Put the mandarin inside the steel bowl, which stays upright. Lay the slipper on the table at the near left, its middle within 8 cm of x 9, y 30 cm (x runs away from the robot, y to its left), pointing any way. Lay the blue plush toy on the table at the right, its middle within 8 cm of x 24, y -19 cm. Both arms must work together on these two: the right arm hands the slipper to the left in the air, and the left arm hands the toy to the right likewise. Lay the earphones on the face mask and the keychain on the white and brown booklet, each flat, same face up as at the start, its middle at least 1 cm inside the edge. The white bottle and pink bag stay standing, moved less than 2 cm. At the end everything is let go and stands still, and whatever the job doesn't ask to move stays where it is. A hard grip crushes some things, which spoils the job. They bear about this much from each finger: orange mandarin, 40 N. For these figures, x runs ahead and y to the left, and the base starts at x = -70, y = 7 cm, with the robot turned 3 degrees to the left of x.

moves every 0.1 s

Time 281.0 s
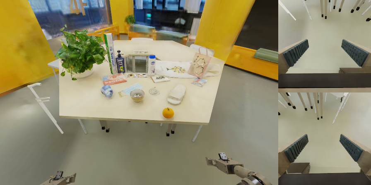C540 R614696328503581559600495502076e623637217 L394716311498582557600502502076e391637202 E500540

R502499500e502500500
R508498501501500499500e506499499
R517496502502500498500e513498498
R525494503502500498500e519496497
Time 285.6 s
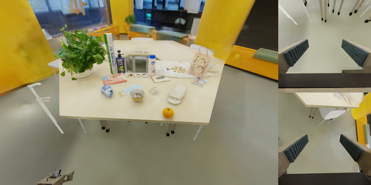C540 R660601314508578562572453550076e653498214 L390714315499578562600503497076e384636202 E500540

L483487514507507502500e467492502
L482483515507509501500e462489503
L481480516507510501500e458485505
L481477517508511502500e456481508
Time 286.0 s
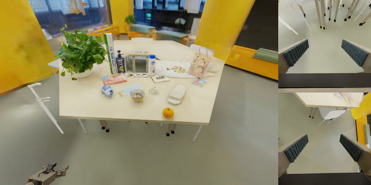C540 R660601314508578562572453550076e653498214 L382705322507571570598506484076e367630204 E500540

L483474515508512502500e455476509
L486470515507513501500e452471512
L489468513506514500500e453466516
L491465511506515500500e455461518
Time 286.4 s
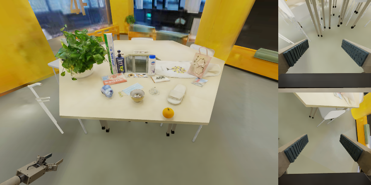C540 R660601314508578562572453550076e653498214 L378691329522562575593509465076e347617210 E500540

L494465509504516500500e459457521
L498463506503517500500e462452524
L500460504503517500500e468449525
L504460501501517499500e472445528
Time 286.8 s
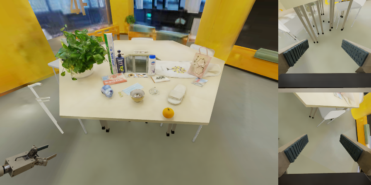C540 R660601314508578562572453550076e653498214 L378674331542558570581510443076e332596220 E500540

L507461498499517499500e479444530
L509460495498517499500e485442531
L511460493497516499500e492443531
L513462491496515499500e498445531
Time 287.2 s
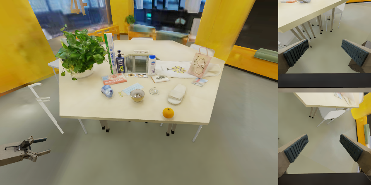C540 R660601314508578562572453550076e653498214 L383656329560559555565505424076e326571233 E500540

L515463490495515499500e504446532
L517466488494514499500e509449531
L517465489495513499500e514451529
L518468488494512499500e517455527
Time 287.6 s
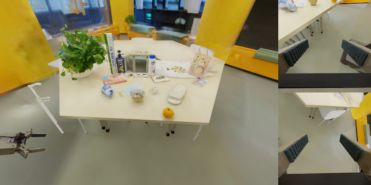C540 R660601314508578562572453550076e653498214 L391641324571561536547497412076e330550246 E500540

L517472488494511500500e519461524
L516474488494510501500e521465522
L515477489494508501500e521470519
L514480490495507500500e520475516
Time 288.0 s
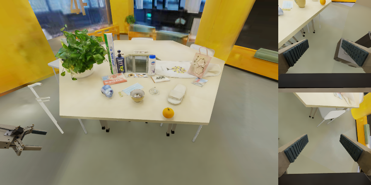C540 R660601314508578562572453550076e653498214 L398629319575563520534489407076e338535255 E500540

L512484491495506500500e518480514
L510488493496505501500e515485510
L507491495497504500500e511489507
L504495497e506494504
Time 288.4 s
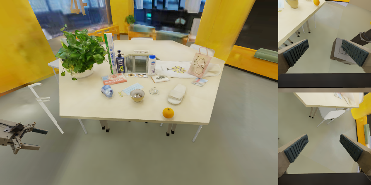C540 R660601314508578562572453550076e653498214 L402624316576564512528484405076e344529260 E500540

Le502497501
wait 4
B505501497
B510502493
B514503490
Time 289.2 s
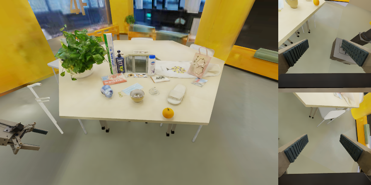C540 R660601314508578562572453550076e653498214 L403624316576564511528483405076e345529261 E500540

B518504489
B519505487
B519505487
B519505487
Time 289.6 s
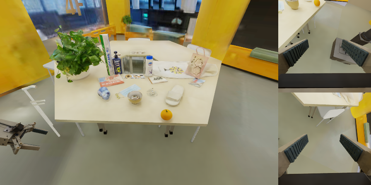C540 R656601317508578562573453550076e648498218 L398624320576564511528483405076e340529264 E500540

B519505487
B519505487
B519505487
B519505487
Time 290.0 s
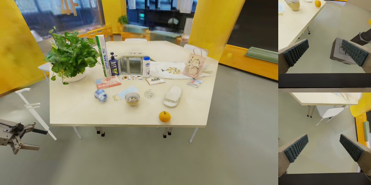C539 R658597315509578562573453549076e649494215 L400621320576564510526483405076e341525266 E500540

B519505486
B519505486
B519505487
B519505486
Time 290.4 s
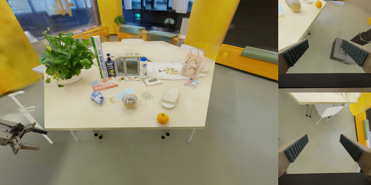C539 R655599316508578562573453550076e646496216 L397623321576564510527483405076e338528266 E500540

B519505487
B519506487
B519506487
B519506487
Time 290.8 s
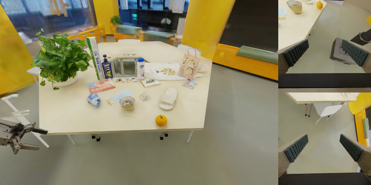C539 R654600316508578562573453550076e646497216 L396623321576564511527483405076e338528265 E500540

B519505486
B519505486
B519505487
B519505487
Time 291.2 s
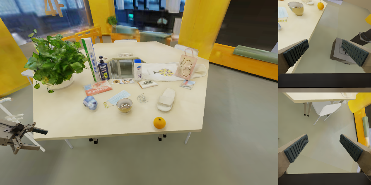C539 R655601316508578562573453550076e647498217 L398625321576564510527483405076e339529266 E500540

B519505487
B520505487
B519505487
B519505486
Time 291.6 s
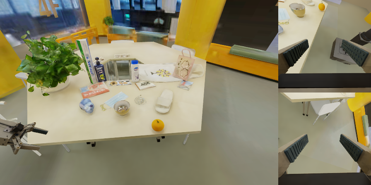C539 R657601317508578562573453550076e649498217 L399625321576564511527483405076e341529266 E500540

B519505486
B519506487
B519506487
B519506487
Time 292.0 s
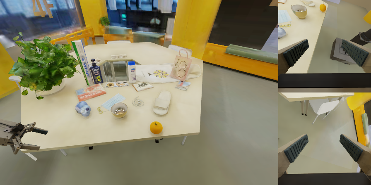C539 R656599317508578562573453550076e648496217 L398622320576564511527483405076e340527264 E500540

B519505487
B519505487
B519505486
B519505487
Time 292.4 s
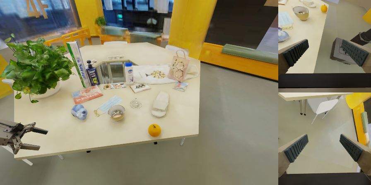C539 R657599319508578562572453551076e650496219 L400623320576564512528483405076e342528264 E500540

B519505487
B519505486
B519505486
B519505486
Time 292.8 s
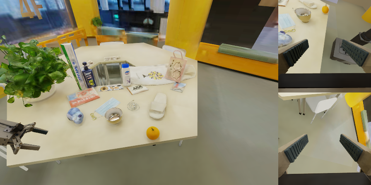C540 R656599314508578562573453550076e648496214 L398623318576564511527483405076e340527263 E500540

B519505487
B519505487
B519505487
B519505487
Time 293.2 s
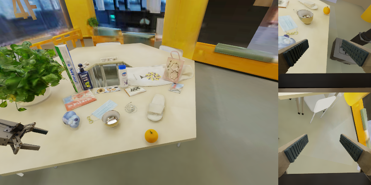C539 R657598315509578562573453549076e648495215 L400621322577564510526483405076e341526267 E500540

B519505487
B519505487
B519505487
B519504487
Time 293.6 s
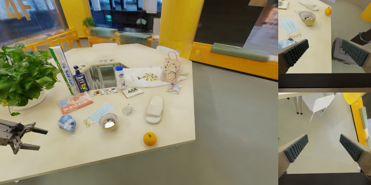C540 R655603316508578562573453550076e646500216 L397626320576564511527483405076e338531265 E500540

B519504486
B519504486
B519504486
B519503486
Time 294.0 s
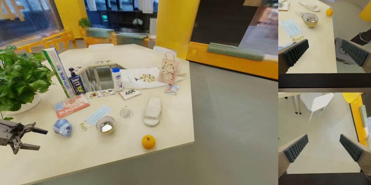C540 R657601316509578562573453549076e648498216 L399625322576564510526483405076e340529268 E500540

B519503487
B520503487
B520503487
B520503487
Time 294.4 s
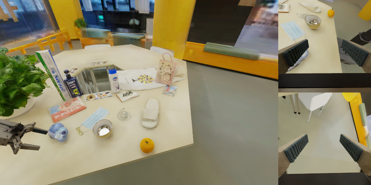C540 R657604315508578562573453550076e649501215 L399628318576564511528483405076e341533262 E500540

B520503487
B519503487
B519503487
B519503487
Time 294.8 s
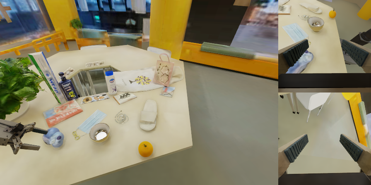C540 R657600319509578562573453550076e649497220 L399623324576564510527483405076e341528269 E500540

B519503487
B520503486
B520503487
B520503487
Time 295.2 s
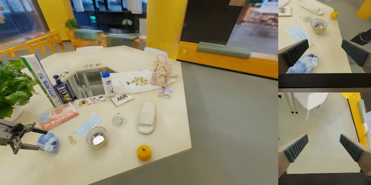C540 R657599312508578562573453550076e649496212 L399623316576564511527483405076e341527261 E500540

B520503486
B520503487
B520503487
B519503486
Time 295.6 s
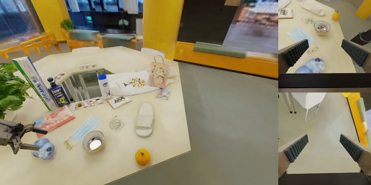C539 R654599315509578562573453549076e645496215 L396623322577564510526483405076e337528267 E500540

B519503487
B519503487
B519503487
B520503487
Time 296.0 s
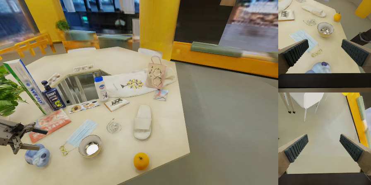C539 R657604315508578562573453550076e649501215 L399628318576564511528483405076e341533262 E500540

B520503487
B520503486
B520503486
B520503486
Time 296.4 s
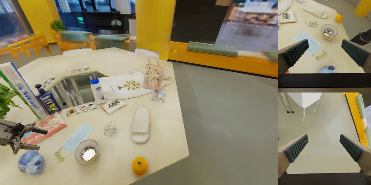C539 R657601318508578562572453550076e650497218 L399624320576564511528483405076e341529264 E500540

B519503487
B519503487
B519503487
B520503487
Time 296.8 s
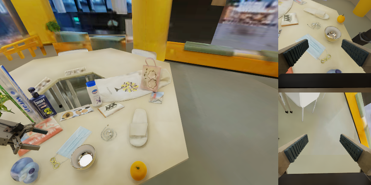C539 R656600319508578562572453550076e649496219 L398623321576564511528483405076e340528265 E500540

B520503487
B520503487
B520504487
B519504487
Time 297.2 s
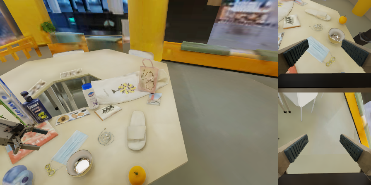C539 R656606317508578562573453550076e648503217 L398630321576564511527483405076e340534266 E500540

B519504487
B515502490
B510501494
B506500496
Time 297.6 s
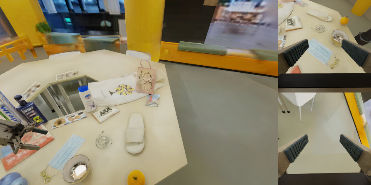C540 R655600315508578562573453550076e647497215 L397624318576564511527483405076e339528262 E500540

hold
hold
hold
E658593
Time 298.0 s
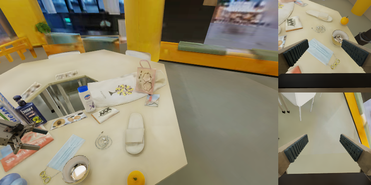C540 R655600315508578562573453550076e647497215 L397624318576564511527483405076e339528262 E504542

E658593
E616551
E545510
E508501
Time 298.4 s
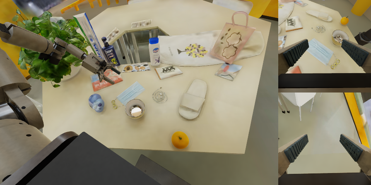C554 R672596223539578549588453506076e615493142 L453620358571564470475483405076e375525341 E531558

hold
hold
L501501501502502501500e503498500
L504502501507507503500e510495501
L508504501513514504500e520491502
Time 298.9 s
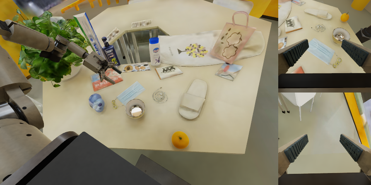C554 R672596223539578549588453506076e614493141 L454621359567568470467490406076e378523341 E532558

L514506502518521505500e530489503
L522508500522528507500e539489502
L531510495524534507500e547490501
L540513489525540505500e554494500
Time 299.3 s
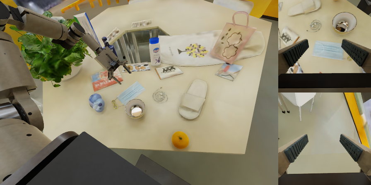C554 R672596223539578549588453505076e614493141 L466624358546584470428515432076e396519341 E532558

L548515479524544503500e558498497
L557517467522547501500e561503494
L561519455519549498500e561509491
L564521440516550495500e560513488
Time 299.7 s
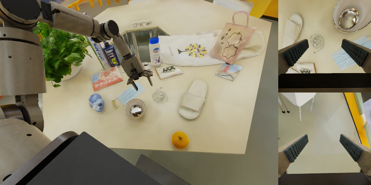C554 R672596223539578549588453505076e614493141 L491632341527593474404529505076e422521338 E532558

L563520427512548493500e556517484
L556518420509544492500e550519483
L547515416506540491500e543520482
L537510419502535491500e535519483
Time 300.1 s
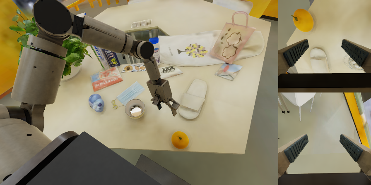C554 R672596223539578549588453505076e614493141 L514638306521593470433536565076e442529331 E532558

L528507427500529491500e529517484
L518504446500520493500e519512488
L510501467500511496500e511507493
L503500488500504499500e504503497
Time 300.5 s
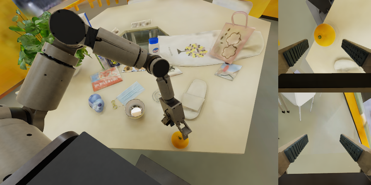C554 R672596223539578549588453505076e614493141 L520640287520591465455540580076e450533326 E532558

hold
hold
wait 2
L501511495e503507500
L502530485e511519497
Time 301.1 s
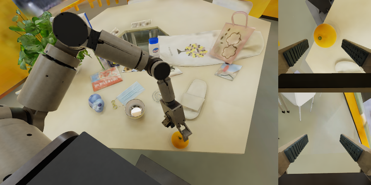C554 R672596223539578549588453505076e614493141 L521644285520592465455540580076e451535326 E532558

L501532482e512520496
L499515490e506510498
L499503498
hold
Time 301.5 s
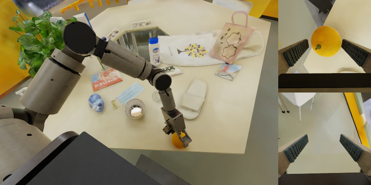C554 R672596223539578549588453505076e614493141 L521649281520592465455540580076e454540325 E532558

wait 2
L502506499
L503511497499500499500
L503512496
L501507498
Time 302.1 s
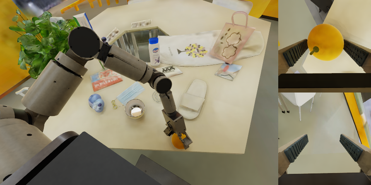C554 R672596223539578549588453505076e614493141 L522653280521591464456541579076e455543325 E532558

L500503499
L500501499500500500474
L500500500500500500474
L500500500500500500478
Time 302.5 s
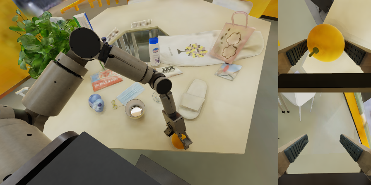C554 R672596223539578549588453505076e614493141 L522654280521591464456541579073e454542325 E532558

L500500500500500500478
L500500500500500500478
L486487512501500501490
L472474523503500502490
L470469527503499502490
L470469527503499501490
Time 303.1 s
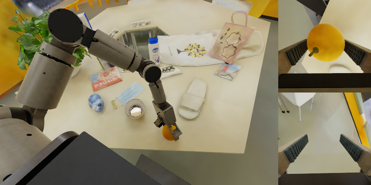C554 R672596223539578549588453505076e614493141 L511643289518593467454537581073e445532329 E532558

L469469528503500501490
L469469528503500502490
L470469527503500501490
L470469527503500501490
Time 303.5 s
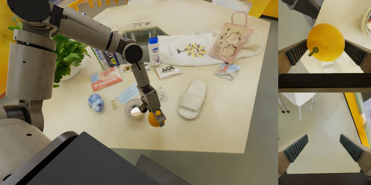C554 R672596223539578549588453505076e614493141 L497630301516595471454533582073e431519332 E532559

L467470529507499503490
L466471531511499505490
L465470532512500507490
L465470531513500507490
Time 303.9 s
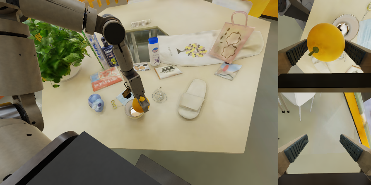C554 R672596223539578549588453505076e614493141 L481618314507599487451515586073e421506327 E532559

L467470531512500506490
L465469531512500506490
L481483518507500503490
L498496504
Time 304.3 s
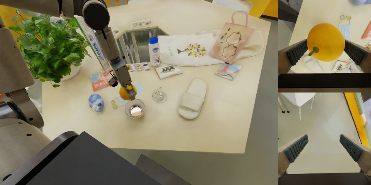C554 R672596223539578549588453506076e614493141 L471609324501600500451501587073e414498320 E532559

hold
hold
hold
L500506500
L500512500
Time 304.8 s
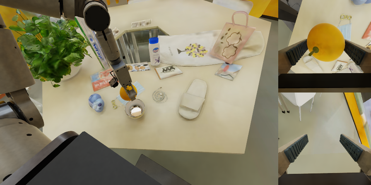C554 R672596223539578549588453505076e614493141 L471610324501600500451501587073e415498321 E532559

L499514499
L499514499
L500514499
L500514499
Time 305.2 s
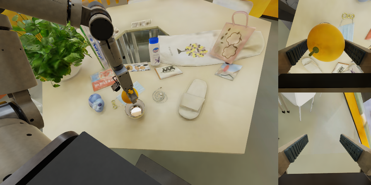C554 R672596223539578549588453505076e614493141 L471616324501600500451501587073e417500323 E532559

L499514500
L499511500
L500511499
L500513499
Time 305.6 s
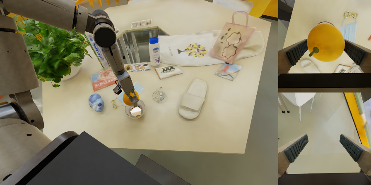C554 R672596223539578549588453505076e614493141 L471622324501600500451501587073e419503324 E532559

L499514500e503510509
L499514500e502510509
L500514499
L500514499
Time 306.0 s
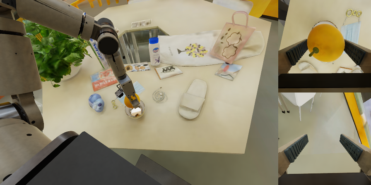C554 R672596223539578549588453505076e614493141 L471628324501600500451501587073e421506327 E532559

L500514499
L499511499
L499511500
L500513500
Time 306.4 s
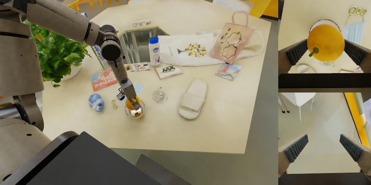C554 R672596223539578549588453505076e614493141 L471633323501600500451501587073e424509328 E532559

L500514499
L499514499
L499514499e503511507
L500514500e503512508
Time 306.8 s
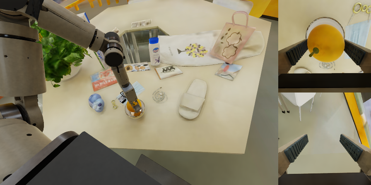C554 R672596223539578549588453505076e614493141 L471639323501600500451500587073e426512330 E532559

L500514499
L499511499
L499507500
L500504500
